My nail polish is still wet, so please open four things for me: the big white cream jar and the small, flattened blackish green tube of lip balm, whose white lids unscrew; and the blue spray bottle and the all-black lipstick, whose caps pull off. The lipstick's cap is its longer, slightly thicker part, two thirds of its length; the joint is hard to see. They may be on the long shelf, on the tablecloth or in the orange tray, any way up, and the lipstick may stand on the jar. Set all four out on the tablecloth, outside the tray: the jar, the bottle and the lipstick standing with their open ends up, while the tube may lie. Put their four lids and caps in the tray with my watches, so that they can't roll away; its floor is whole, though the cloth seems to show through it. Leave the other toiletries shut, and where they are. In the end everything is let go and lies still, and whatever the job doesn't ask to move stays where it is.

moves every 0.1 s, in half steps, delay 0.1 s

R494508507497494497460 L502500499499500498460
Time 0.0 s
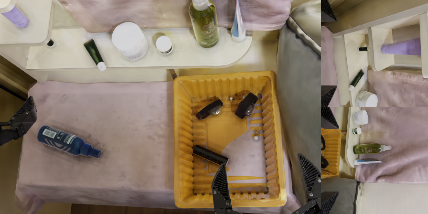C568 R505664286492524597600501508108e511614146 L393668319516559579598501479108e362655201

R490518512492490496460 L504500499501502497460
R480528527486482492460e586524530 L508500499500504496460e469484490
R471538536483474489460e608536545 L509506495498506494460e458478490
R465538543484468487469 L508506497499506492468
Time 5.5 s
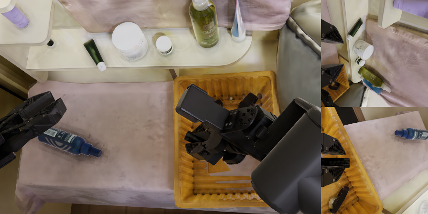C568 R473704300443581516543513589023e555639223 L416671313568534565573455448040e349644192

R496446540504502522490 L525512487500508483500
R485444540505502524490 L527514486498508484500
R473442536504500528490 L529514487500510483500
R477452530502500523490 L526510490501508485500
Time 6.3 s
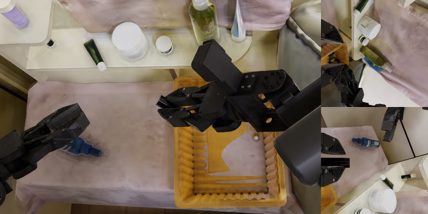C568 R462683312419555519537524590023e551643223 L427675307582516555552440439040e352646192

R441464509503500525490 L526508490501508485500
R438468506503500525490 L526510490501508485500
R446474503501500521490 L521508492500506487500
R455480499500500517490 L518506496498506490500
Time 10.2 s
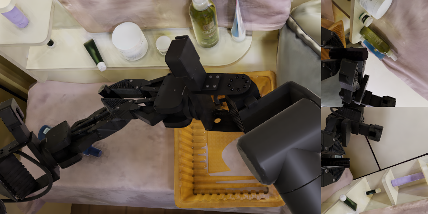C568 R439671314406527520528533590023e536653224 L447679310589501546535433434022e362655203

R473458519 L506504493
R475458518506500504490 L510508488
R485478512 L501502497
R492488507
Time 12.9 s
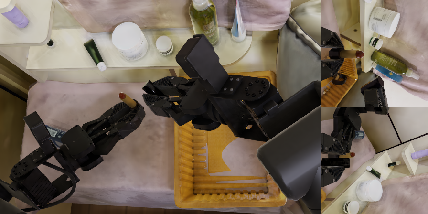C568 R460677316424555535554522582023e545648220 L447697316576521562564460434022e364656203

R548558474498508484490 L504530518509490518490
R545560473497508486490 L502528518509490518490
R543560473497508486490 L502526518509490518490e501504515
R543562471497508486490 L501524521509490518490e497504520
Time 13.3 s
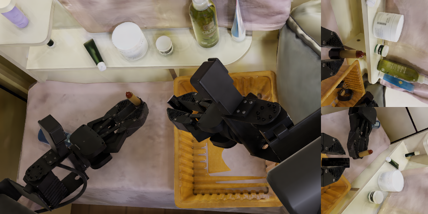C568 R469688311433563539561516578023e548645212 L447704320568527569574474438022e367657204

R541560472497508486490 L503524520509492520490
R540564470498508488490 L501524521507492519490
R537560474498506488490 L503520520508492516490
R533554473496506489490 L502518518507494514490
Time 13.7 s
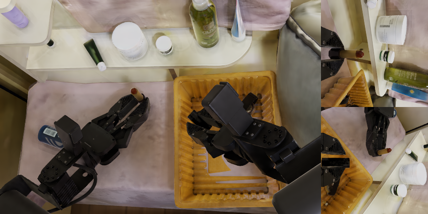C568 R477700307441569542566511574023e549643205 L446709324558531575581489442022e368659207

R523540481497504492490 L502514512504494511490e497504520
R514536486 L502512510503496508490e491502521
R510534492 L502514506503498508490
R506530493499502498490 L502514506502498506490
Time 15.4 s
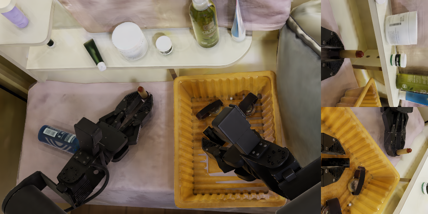C568 R482714303446573543569509572023e549643201 L447716328551533580584500446022e368660214

R500498500500500500511 L500502500501500502517
L500500500501500502507
hold
hold
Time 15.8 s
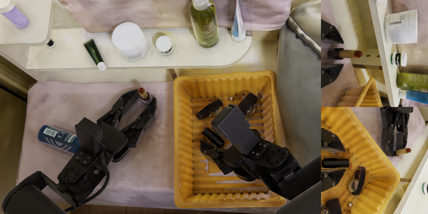C568 R482714303446573543569509572034e549643201 L447716328551533580584501446040e368660213

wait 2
L488490485
R502498499 L478482470
R502496499 L477482466494506507523
R502494499 L482482468490514514523
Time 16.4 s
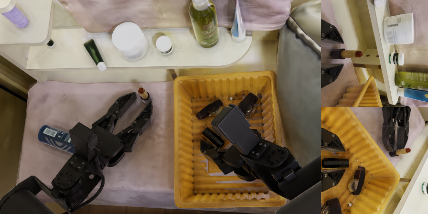C568 R482714303446573543569509572034e549643201 L444715324551534579584501445043e365658211

R503490497 L491480488492522520517
R505488496 L501488502489524523506
R505486496 L504486511490526525500
R505484496 L507484512490526525500
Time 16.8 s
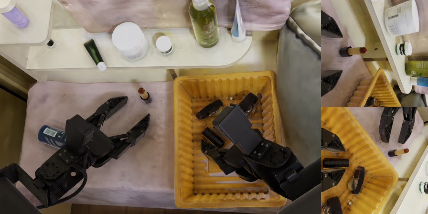C568 R483712302446573543569509572034e550642200 L443714321556549567574508433062e356655215

R505480496 L505488513490526525500
R505480496 L509486512490526525500
R505480496 L507488512490526525500
R505480496 L509486514490528525500
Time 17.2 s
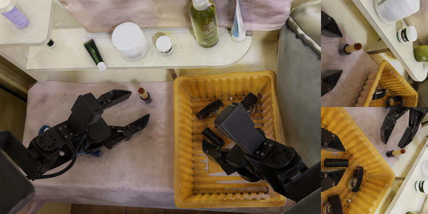C568 R483708302447573543569509572034e551641199 L443713322556566550558513419062e353654230

R503476497 L502486512490528525500
R501474497 L498486511490526525500
R500472500 L490486508491526527500
R501472502 L487486505489526528500
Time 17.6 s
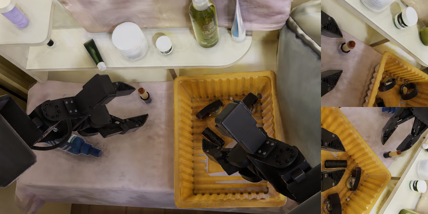C568 R484703301446573543569509572034e552640199 L443712322551580532538513408062e352650247

R501472502 L479486501489526528500
R500472504 L475484501490526525500
R500472506498498501508 L466486495491526527500
R499470509496498501508 L460484491489526528500
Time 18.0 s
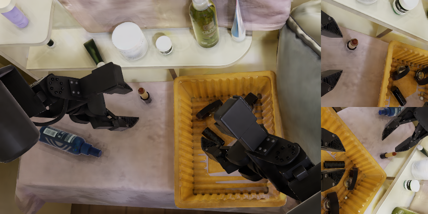C568 R484698301446573542569510572035e552639200 L439710320540591515518509402062e352641264

R500470513498498501506 L455482487489528528500
R499472513499496503500 L449482489491526527500
R500476511 L445482484491526527500
R504480511498498501500 L444482482489526528500
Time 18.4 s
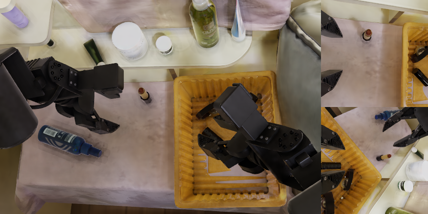C568 R484693302444573539567512573041e553640204 L430707316523597500498501400062e351628275

R501482508 L444480482489526528500
R502482510498498501500 L444480482489528528500
R498486507 L446480481490526525500
R501488508499500503500 L454484485491522522500
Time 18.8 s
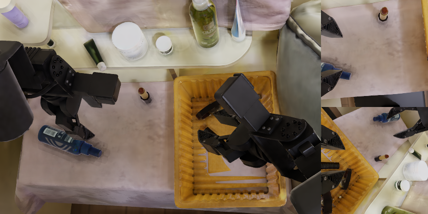C568 R484690303443574537566514574041e554640207 L419703310503599488480489403062e351617283

R500492504 L468488488493516515500
R501494504 L474490493494514513500
R499496503 L476492492496512512500
R499496503 L481492494495510510500
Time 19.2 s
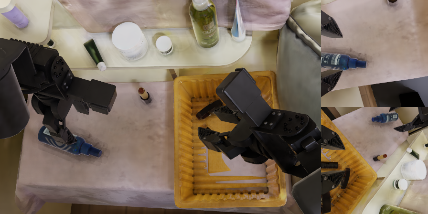C568 R484689304443574536566515573041e554640208 L412701307490598483471481406062e352610286

R499496503 L485494493496510508500
R498496501 L486494497498508507500
R498496501 L492496495498506505500
L492496496498506505500
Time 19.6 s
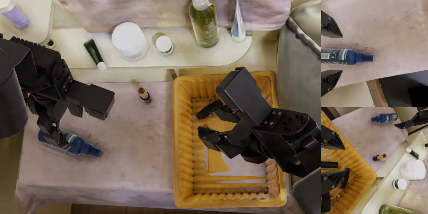C568 R484689304443573536566515573041e554640208 L408700306484597481467477409062e352607287

R499498503500498500500 L490496495498506505500
L490496495498506505500
L495496498
hold
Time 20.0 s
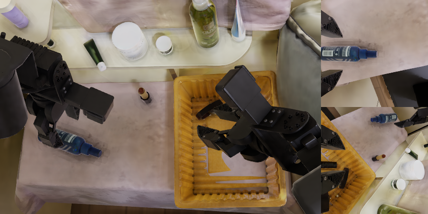C568 R484688304442573536566515574041e554640209 L406699305480596480465474410062e353606288

hold
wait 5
L497516497504502500500
L493532494511502500500
L487556483517500500500
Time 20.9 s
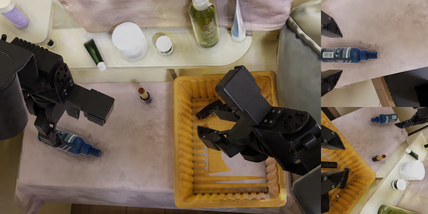C568 R484688304442573536565515574041e554640209 L406701306479596483463477410062e353606288

L484568480522500501500
L487548477511500502500
L489536483507500502500
L492536496511500500500
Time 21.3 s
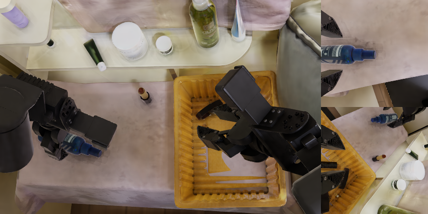C568 R484688304442573536565515574041e554640209 L404711303479598495463488408062e352612285

L491534488
L494524489
L496518500
L496516500
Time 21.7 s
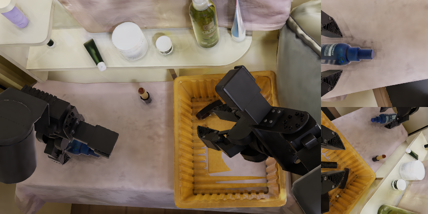C568 R484688304442573536565515574041e554640209 L403716302479598498463490408062e352616284

L498510501502500499464
L499504503502500499464
L498502501500500500472
L498502501500500500486
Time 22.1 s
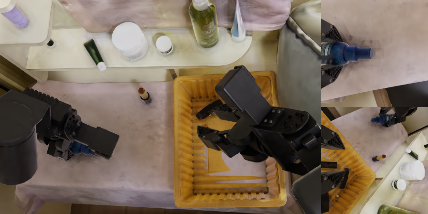C568 R484688304442573536565515574041e554640209 L403718302479598499463491408041e352617283

L498502501500500500486
L498500501500498500486
R499498498 L502486499
R499496496498500501500 L506470500501498497490
R498492494496498501500 L537470497501498487490
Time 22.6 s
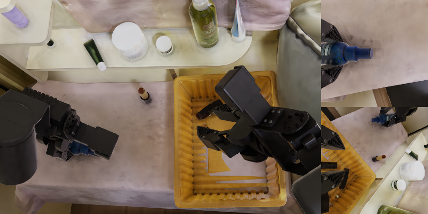C568 R483688304442573535565516574041e554640209 L403716302479598499463491407041e352617283

R496488495 L564478494501494478490
R497488497498498501500 L572484488500494477490
R495486493497496503500e510490509 L572484488500494477490
R495484491497496503500e512488510 L574484488499494475490
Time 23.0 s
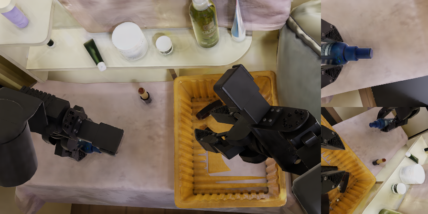C568 R482686302440573532563519575041e554640210 L414712301492600499466497406041e351619282

R497484492496496501500 L577484489499492475490
R499490496 L546490492499496485490
R496486495498498501500 L547488493500496483490
R493482488495496504500 L563484492499494475490
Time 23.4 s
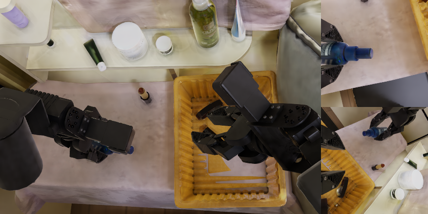C568 R481684300438573528561522576041e556638212 L426710299506600499469501405041e352624279

R491478488495494504500 L567482490499494475490
R494480489496494501500 L566480493499492475490
R491478488497494503500e514484514 L573476495500492470490
R493482492e515482512 L560480495499494475490
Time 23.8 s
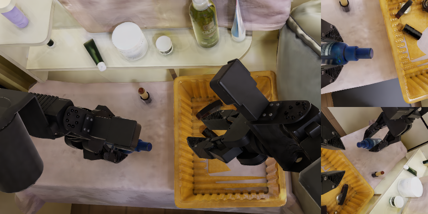C568 R479680297435572522557527578041e556638214 L439706298524597500475506403041e351630274

R501486497498498501500 L556478496499492475490
R498486494496496501500 L559474499500492472490
R499488496 L552476498499494475490
R499492496498498501500 L540482498499496479490
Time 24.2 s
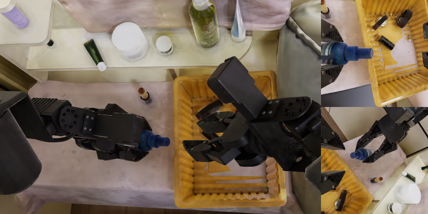C568 R477677295433572519554530578041e559635216 L450702298541591502481510402041e351636269

R497494497e515482505 L536484500500496483490
R499496498e517478506 L528486500499496485490
R504498500 L525486499500496487490
R500498500498500501500 L520490503501496491490
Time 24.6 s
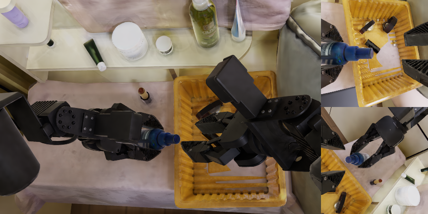C568 R477676294433572518553531579041e560633217 L456699298551586503485512402041e351639265

R500498500 L519492499499498492490
Re512482504 L517490500499500492490
R499498496e517478505 L513492501500498494490
L515492501502498493490
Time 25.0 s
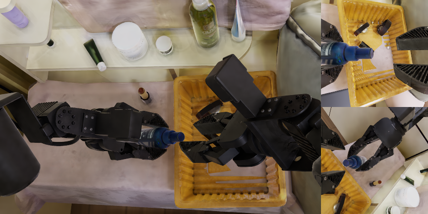C568 R476676294432571517553532579041e561631218 L459698298555583504487513402041e351641263

L515492499500498494490
L510494498
L507494502
L503496501
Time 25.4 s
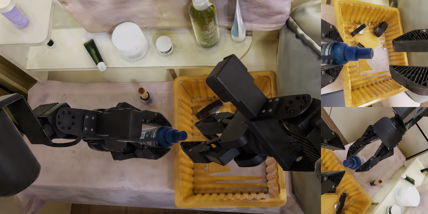C568 R477676294432571517553532579041e562630218 L461697298558582504489513401041e352642262

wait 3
R486514503498498501500
R475528507
R466534511497498499500
R460538513
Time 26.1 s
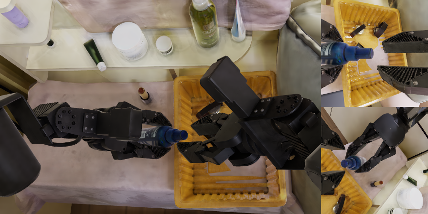C568 R474680295432572516553532579041e561632220 L461697298558581504489513401041e352642262

R469528509e487512528
R478518504497500499500e497500520
R491512505
R489510506
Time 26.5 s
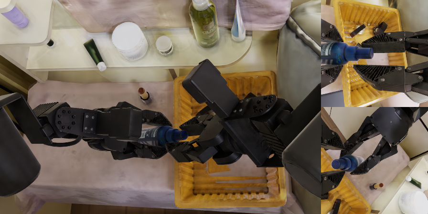C568 R468685296433573515553533578041e558635224 L461697298558581504489513401041e352642262

R493506505502500499466
R496502501501500502466
R501498502501500502474
R500500500500500500482
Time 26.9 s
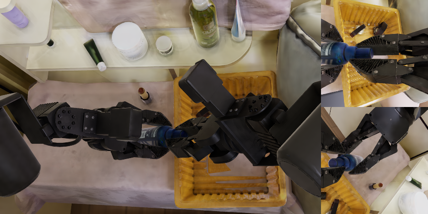C568 R467686296433573515553532578026e558635225 L461697298558581504489513401041e352642262

R500500500500500500482
R500498500500500500482
R510488498
R521476494
R526470495 L498504501
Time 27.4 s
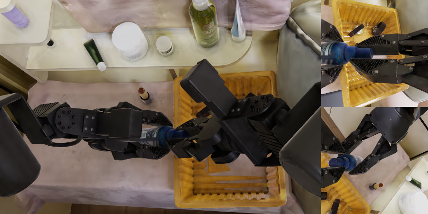C568 R469685296433573515553533578026e559634225 L463696298559581504488513402041e352642262

R525472497 L489512504
R522474501e525466497 L480518509500496504490
R520476503e523466500 L473524512498494507490
R517480506 L466530512497492510490
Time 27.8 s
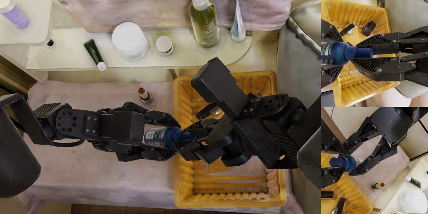C568 R472681294433573514553534578026e562630223 L467692296563578503486515402041e353642262

R515482507 L461536515498490511490
R516482509 L459538517498490511490
R512486504502500499486 L481520505498496505490
R510490498
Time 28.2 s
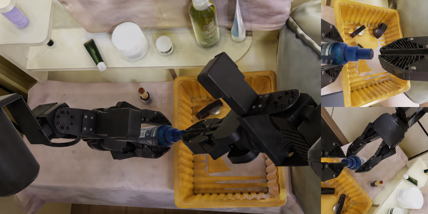C568 R475678295433573515553533578008e564627223 L461697299559581505489514402041e351642261

R508490499
R500500500 L500500500
R500500500
hold
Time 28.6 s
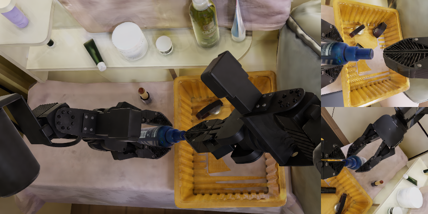C568 R476677294433573515553533578004e565625222 L462697298559581504489513401041e352642261

hold
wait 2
R500498500500500500538
R500500500500500500538
R501500502500500500529
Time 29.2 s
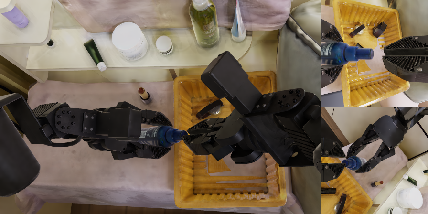C568 R476677294433573515553533578021e565625222 L462697298559581504489513401041e352642261

R501500502500500500512
hold
hold
hold
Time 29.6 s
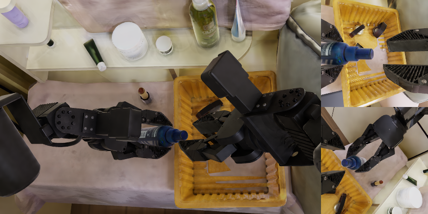C568 R476677294433573515553533578041e565626222 L462697298559581504489513401041e352642261

hold
R488512502
R478524504501502497500
R481518501
R481512501
R483516506
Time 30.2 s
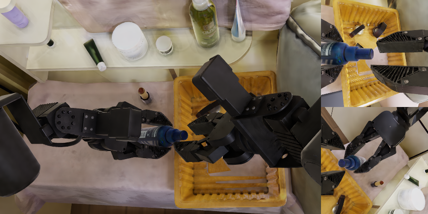C568 R473680295434573516554532578042e563629223 L462697298559581504489513401041e352642261

R480518503502502499500
R484514504
R485512499e499500509
R489512500e500496513
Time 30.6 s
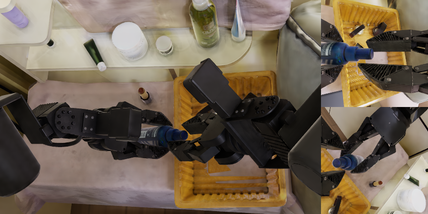C568 R470683296434573517555531578042e561632224 L462697298559581504489513401041e352642261

R494508502
R492508503
R491510503
R492508501
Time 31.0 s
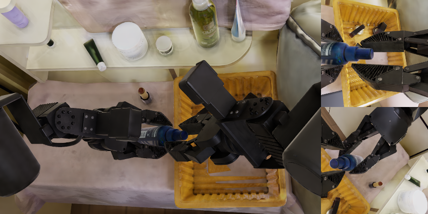C568 R468685296434574517555531578042e560632226 L462697298559581504489513401041e352642261

R496502501500500500465
R499498503500500500465
R500500500500500500474
R497500499500500500482
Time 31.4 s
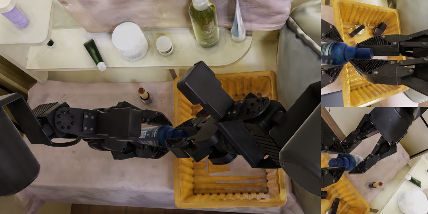C568 R468685297435574517555530578025e560632226 L462697298559581504489513401041e352642261

R497500499500500500482
R500500500500500500482
hold
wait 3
R500500500500500500514
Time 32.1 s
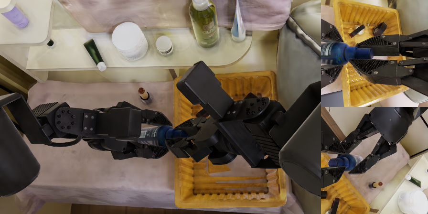C568 R468686297435574517555530578025e560632226 L462697298559581504489513401041e352642261

R500500500500500500509
R500500500500500500506
hold
hold
